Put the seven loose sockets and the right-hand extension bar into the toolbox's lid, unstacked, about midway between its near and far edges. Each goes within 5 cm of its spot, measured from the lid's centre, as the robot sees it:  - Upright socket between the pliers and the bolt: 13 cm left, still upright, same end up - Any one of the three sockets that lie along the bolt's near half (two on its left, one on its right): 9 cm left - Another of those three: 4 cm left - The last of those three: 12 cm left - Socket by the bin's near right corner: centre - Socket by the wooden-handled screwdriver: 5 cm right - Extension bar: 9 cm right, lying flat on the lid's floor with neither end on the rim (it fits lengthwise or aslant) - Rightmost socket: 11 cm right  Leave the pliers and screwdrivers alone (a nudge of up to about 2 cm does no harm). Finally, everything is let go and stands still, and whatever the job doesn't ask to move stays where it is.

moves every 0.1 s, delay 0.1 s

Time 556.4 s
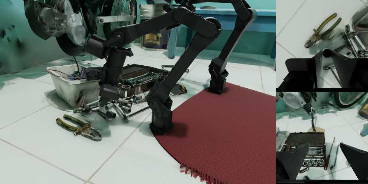C524 R530528540444566550567501574086 L466576405466594494481500598019

L510490503
L511490502
L511490502
L511491502
L506494501
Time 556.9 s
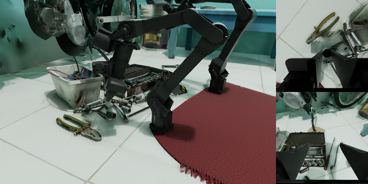C524 R530528540444566550567501574086 L471572406466594493481500598019

L502497500
hold
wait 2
L498498502501501500490
L493494508501504500490
L487488516500507500490
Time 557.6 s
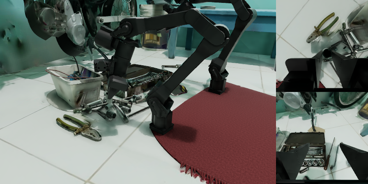C524 R530528540444566550567501574086 L470570407465594494482499598019

L481483524500511501490
L476480533501514501490
L472479542501517501490
L470478551501519501490
L470479559500521502490
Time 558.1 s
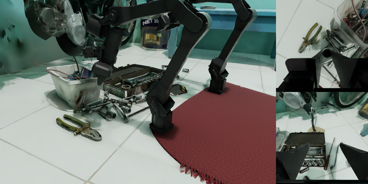C524 R530528540444566550567501574086 L458561425464593504508498600019

L471482567501523502490
L474487575501524502490
L479492580501524502490
L485497584501524502490
L492502585501524502490
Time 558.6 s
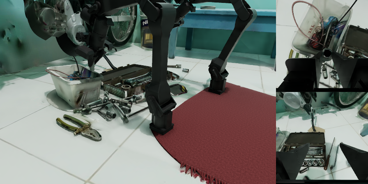C524 R530528540444566550567501574086 L445556462467592520547498588019

L499506584501523502490
L506511580501522502490
L510513574501521502490
L514515566501519502490
L516515556501516502490
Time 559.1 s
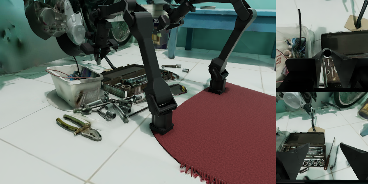C524 R530528540444566550567501574086 L447562501474591533576498564019

L515514544501513501490
L512510531501509501490
L508506518501505501490
L504502508
hold
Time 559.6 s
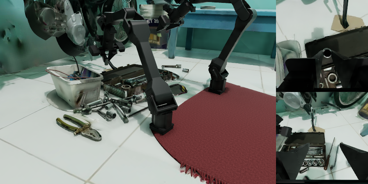C524 R530528540444566550567501574086 L453567515479590538585498553019

hold
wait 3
L496505500499500499490
L493510500498500499490
L492511500497500499490
L492511500
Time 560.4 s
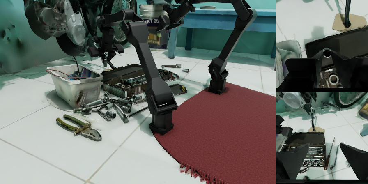C524 R530528540444566550567501574086 L450570515479591535585499553019

L492511501498500499490
L493512501498500499490
L493512500497500498490
L493512500497500498490
L494512500
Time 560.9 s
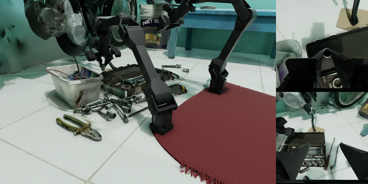C524 R530528540444566550567501574086 L446576515481593531585499553019

L495514500498500499490
L497514500497500499490
L497513500
L498512500
L499511500
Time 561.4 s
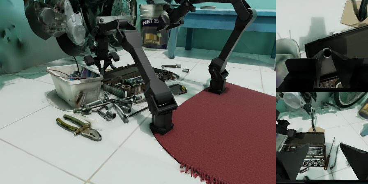C524 R530528540444566550567501574086 L445582515483594529585500553019

L500511500
L500509500
L500506500
L500504500
L500500500500500500515
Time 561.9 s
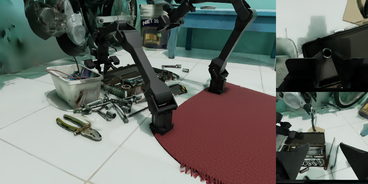C524 R530528540444566550567501574086 L445586515483594529585500553019

L500501500499499499515
L500501500500500500514
hold
hold
hold
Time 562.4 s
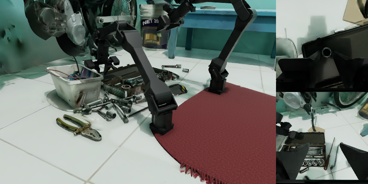C524 R530528540444566550567501574086 L445587515483594529585500553033

hold
hold
L500495500
L500487500
L501485500
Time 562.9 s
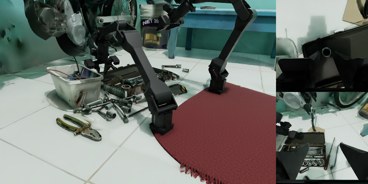C524 R530528540444566550567501574086 L445584515483594528585500553033

L501489499
L500490500502500501500
L499489500504500502500
L500487500505499503500
L500487500506500503500
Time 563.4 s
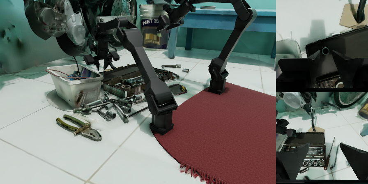C524 R530528540444566550567501574086 L445578515480593532585500553033

L500492500503500502500
L500498500
hold
hold
hold
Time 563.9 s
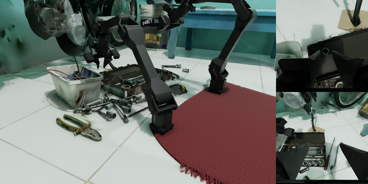C524 R530528540444566550567501574086 L445576515479591535585500553033

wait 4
L500498499
L502496494
L505494487499499499500
L506490480499498499500
L509488474499497499500
L512487468498497498500
L515486462498497498500
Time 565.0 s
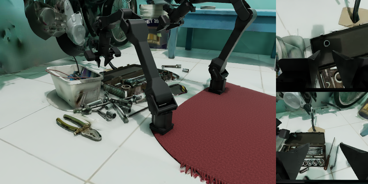C524 R530528540444566550567501574086 L449571505479592532583499556033

L518488456497497498500
L521490451497496498500
L524492448497496497500
L526495446497495497500
L528500444497495497500
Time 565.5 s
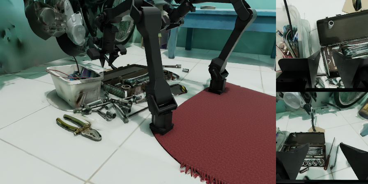C524 R530528540444566550567501574086 L459565480481594527579499562033

L529505443497495498500
L530509443497496498500
L531513445497496497500
L531517448497496497500
L529520451497496498500
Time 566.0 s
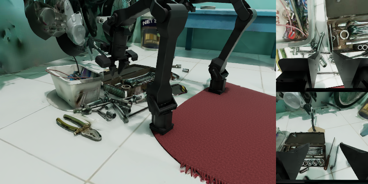C524 R530528540444566550567501574086 L475569452483596521574499568033

L527522455497496498500
L524522461498496498500
L522522466498497498500
L519520471498497498500
L515517478498498499500
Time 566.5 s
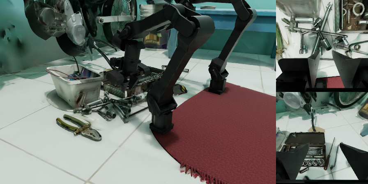C524 R530528540444566550567501574086 L487579434485598516570499572033

L511513484
L506508490
L502504496
hold
hold
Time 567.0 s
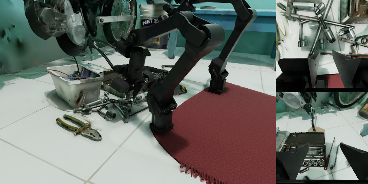C524 R530528540444566550567501574086 L490582429485598515568500573033

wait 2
L498505500500499499496
L494510499
L494510499
L496511499
L495512499500499500500
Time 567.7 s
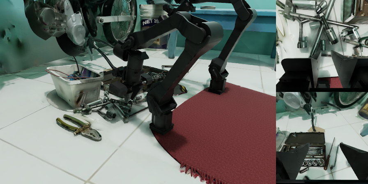C524 R530528540444566550567501574086 L488586429485598515568499573027

L496510499
L497510500
L498513500
L499511500
L499511500
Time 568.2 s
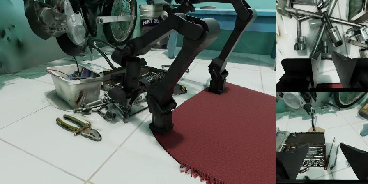C524 R530528540444566550567501574086 L487592428485598515567499574027

L499513501
L500510500
L500507500
L500507500
L500506500
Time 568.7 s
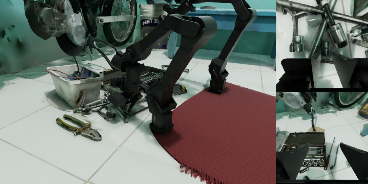C524 R530528540444566550567501574086 L487597429485598515567499574027

L500505499
L500502500499499500472
L500500500500499500472
L500500500500500500482
L500500499500500500483
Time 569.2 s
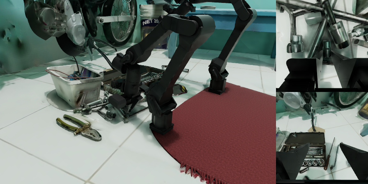C524 R530528540444566550567501574086 L487598428485598514566499575017

L500500500500500500483
hold
L500494500
L500488500
L500485500
L500489500
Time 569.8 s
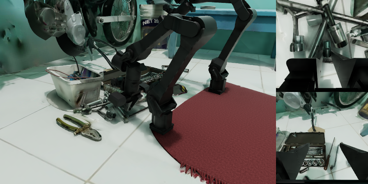C524 R530528540444566550567501574086 L487594428485598514567499574017

L500489500
L500487500
L500485500
L500485500
L500485500
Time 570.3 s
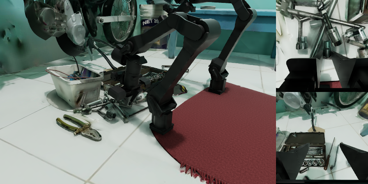C524 R530528540444566550567501574086 L487588428485598514567499574017

L500485500
L500491500
L500497500
hold
hold
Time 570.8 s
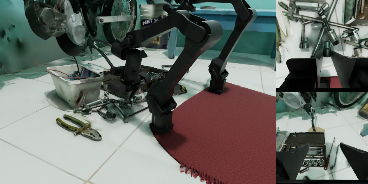C524 R530528540444566550567501574086 L487584428485598514567499574017

L499499501
L497495505
L494490510
L490485516500502500490
L487483521
L484480527500502500490
L482480532
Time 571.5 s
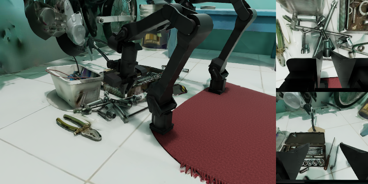C524 R530528540444566550567501574086 L481577437486598515569499573017

L480480536500502499490
L479482540500502499490
L478483544500503499490
L479486547500503499490
L480490549500503499490
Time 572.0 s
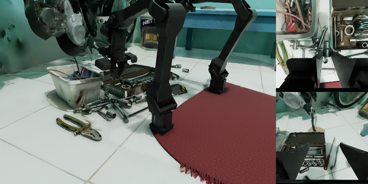C524 R530528540444566550567501574086 L470569458488598515572499569017

L482494550
L483499550500502499490
L485503549500503499490
L488507547500503499490
L490509545500502499490
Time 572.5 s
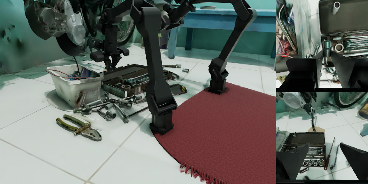C524 R530528540444566550567501574086 L462569482490598515575498566017

L493511542500502499490
L495513536499502499490
L497514532
L497513527500502500490
L499511522
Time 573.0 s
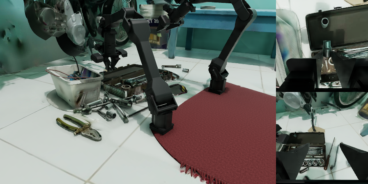C524 R530528540444566550567501574086 L459576500492599514577497563017

L499508515
L499504508
L500502503
hold
hold
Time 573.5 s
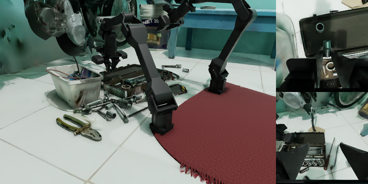C524 R530528540444566550567501574086 L459579504492599514578497563017

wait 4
L497505502
L494509504
L494509503
L495511502
L496513502
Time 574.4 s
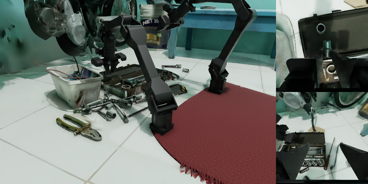C524 R530528540444566550567501574086 L457582505492599515577497563017

L497512502
L499510501
L500510500
L500510500
L500509500
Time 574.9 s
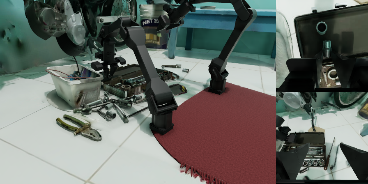C524 R530528540444566550567501574086 L457588505492599514577497563017

L500506500
L500505500
L500503500500500500514
L500500500500500500510
L500500500500500500509
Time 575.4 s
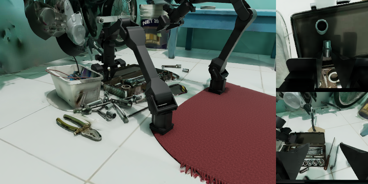C524 R530528540444566550567501574086 L457590506492599514577497563031

hold
hold
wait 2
L500494499
L501488499
L500484500
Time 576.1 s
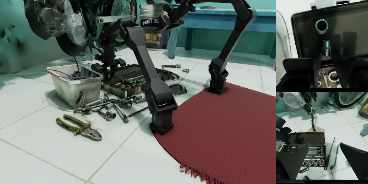C524 R530528540444566550567501574086 L457588505492599514577497563024

L500488500
L502489500500500500525
L504488501501500500525
L504487502502500500512
L507487502
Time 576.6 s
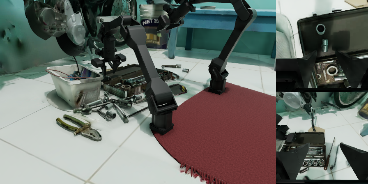C524 R530528540444566550567501574086 L458582506492598515578497563051

L508488502
L510489502501500500500
L509490503502500500500
L511491503
L510491502502500500500
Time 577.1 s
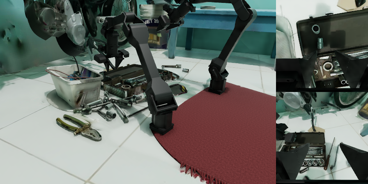C524 R530528540444566550567501574086 L462576507492598517578496563049

L511491502
L512491503502500500500
L512491503
L507495501
hold
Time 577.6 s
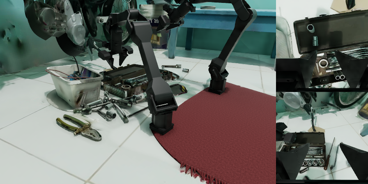C524 R530528540444566550567501574086 L468572508492598520578494562049

hold
hold
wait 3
L499499497500499500500
L497496490500494499500
L495494478500488497500
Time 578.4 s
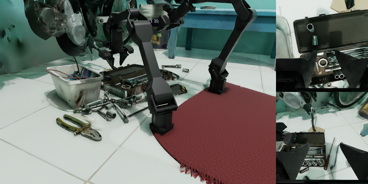C524 R530528540444566550567501574086 L467572507491598519576494565049

L493492466499482496500
L493490456498477495500
L494489448499472494500
L497490440499468493500
L502493434499466493500
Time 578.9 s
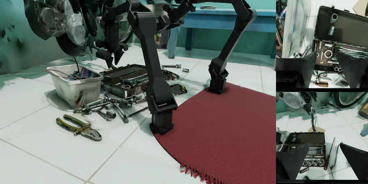C524 R530528540444566550567501574086 L464566483492599514541491591049

L507497431498464493500
L512501430498463493500
L516505431498462494500
L521509434498463494500
L524513438498464495500
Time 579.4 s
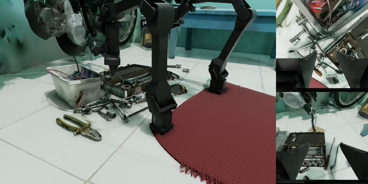C524 R530528540444566550567501574086 L471566449495600506477493597049

L525516444498467495500
L525518452498470495500
L523517460499474496500
L520516468499478497500
L515512478499484498500
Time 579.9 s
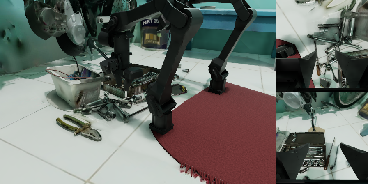C524 R530528540444566550567501574086 L484573426499600501433499574049

L509508487499491499500
L504503495500496500500
hold
hold
hold
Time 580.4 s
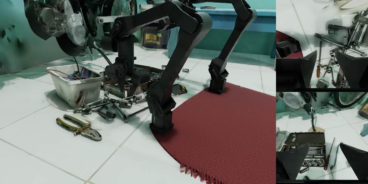C524 R530528540444566550567501574086 L486575423500600500427499568049

hold
L495504499
L490508498
L488510498
L489509498
L489509498
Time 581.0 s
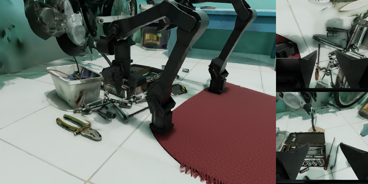C524 R530528540444566550567501574086 L482578422499600501426499568049

L489509498
L488509498500501501500
L489510498
L490510498
L490511498
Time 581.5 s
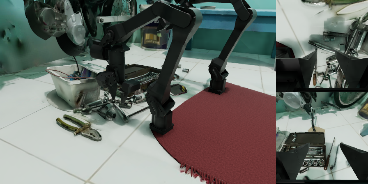C524 R530528540444566550567501574086 L477583421499600501427498568049

L489511498
L489510498
L492511498
L493513499
L493514499
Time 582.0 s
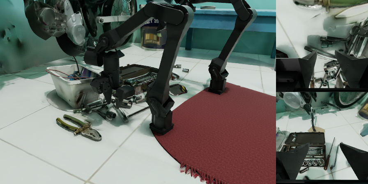C524 R530528540444566550567501574086 L472588420499600501427499568049

L494513499500500501500
L497514499
L499515499
L500510500
L500507501
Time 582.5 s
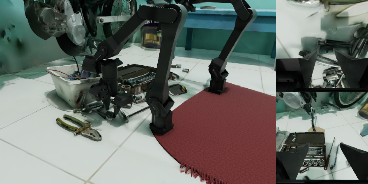C524 R530528540444566550567501574086 L471595420498600501427498568049

L500507500
L500506500
L500504500
L500502500499500499460
L500501500499500499460
